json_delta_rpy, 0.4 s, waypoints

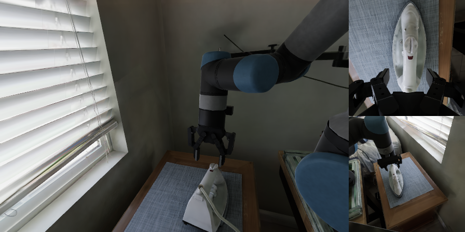R 331 -85 182, 4 19 -98, -99 16 -1, 63. Camera 269 344 500, 33 -87 -37, -94 -32 -8

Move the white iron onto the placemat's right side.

{"arm": {"position": {"x": -3.1, "y": 1.6, "z": -16.2}, "rotation": {"roll": 0.4, "pitch": 0.1, "yaw": -0.8}}}
